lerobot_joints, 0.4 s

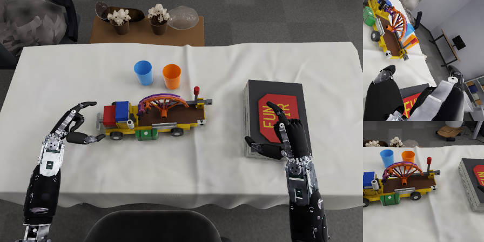R joints -6 -22 -6 -117 28 -2 10, 374 -231 192, 76 61 -21, 51 -37 78, 99, tips 30 -24 143, 19 97 139, 2 26 75, -14 30 76, -32 34 79. L joints -19 32 3 -84 -7 -2 -26, 436 234 81, 36 -89 -27, 91 27 30, 93, tips -17 -11 141, -8 104 135, 6 33 70, 22 35 69, 39 39 69. Camera 112 -23 772, 42 0 -91, -1 -100 0
{"right_j1.pos": -6.4, "right_j2.pos": -21.7, "right_j3.pos": -5.7, "right_j4.pos": -117.3, "right_j5.pos": 27.6, "right_j6.pos": -2.1, "right_j7.pos": 10.2, "right_grip.pos": 100, "right_thumb_x.pos": 29.9, "right_thumb_y.pos": -23.7, "right_thumb_z.pos": 143.0, "right_index_x.pos": 19.3, "right_index_y.pos": 97.1, "right_index_z.pos": 138.9, "right_middle_x.pos": 1.8, "right_middle_y.pos": 26.4, "right_middle_z.pos": 74.7, "right_ring_x.pos": -14.4, "right_ring_y.pos": 29.6, "right_ring_z.pos": 76.1, "right_little_x.pos": -31.7, "right_little_y.pos": 33.7, "right_little_z.pos": 78.9, "left_j1.pos": -19.5, "left_j2.pos": 31.6, "left_j3.pos": 3.2, "left_j4.pos": -83.6, "left_j5.pos": -6.7, "left_j6.pos": -2.0, "left_j7.pos": -26.1, "left_grip.pos": 89, "left_thumb_x.pos": -16.7, "left_thumb_y.pos": -11.2, "left_thumb_z.pos": 140.9, "left_index_x.pos": -7.7, "left_index_y.pos": 103.7, "left_index_z.pos": 135.0, "left_middle_x.pos": 5.7, "left_middle_y.pos": 33.1, "left_middle_z.pos": 69.6, "left_ring_x.pos": 22.1, "left_ring_y.pos": 34.6, "left_ring_z.pos": 68.6, "left_little_x.pos": 38.7, "left_little_y.pos": 38.7, "left_little_z.pos": 69.4}

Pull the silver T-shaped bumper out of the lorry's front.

{"right_j1.pos": -1.7, "right_j2.pos": -23.1, "right_j3.pos": -9.3, "right_j4.pos": -120.8, "right_j5.pos": 24.2, "right_j6.pos": -3.2, "right_j7.pos": 11.7, "right_grip.pos": 100, "right_thumb_x.pos": 29.9, "right_thumb_y.pos": -23.7, "right_thumb_z.pos": 143.0, "right_index_x.pos": 19.3, "right_index_y.pos": 97.1, "right_index_z.pos": 138.9, "right_middle_x.pos": 1.8, "right_middle_y.pos": 26.4, "right_middle_z.pos": 74.7, "right_ring_x.pos": -14.4, "right_ring_y.pos": 29.6, "right_ring_z.pos": 76.1, "right_little_x.pos": -31.7, "right_little_y.pos": 33.7, "right_little_z.pos": 78.9, "left_j1.pos": -21.3, "left_j2.pos": 34.1, "left_j3.pos": 2.3, "left_j4.pos": -81.9, "left_j5.pos": -7.5, "left_j6.pos": -0.2, "left_j7.pos": -28.7, "left_grip.pos": 87, "left_thumb_x.pos": -16.7, "left_thumb_y.pos": -11.3, "left_thumb_z.pos": 140.9, "left_index_x.pos": -7.7, "left_index_y.pos": 103.7, "left_index_z.pos": 135.0, "left_middle_x.pos": 5.7, "left_middle_y.pos": 33.1, "left_middle_z.pos": 69.6, "left_ring_x.pos": 22.1, "left_ring_y.pos": 34.6, "left_ring_z.pos": 68.6, "left_little_x.pos": 38.7, "left_little_y.pos": 38.7, "left_little_z.pos": 69.4}
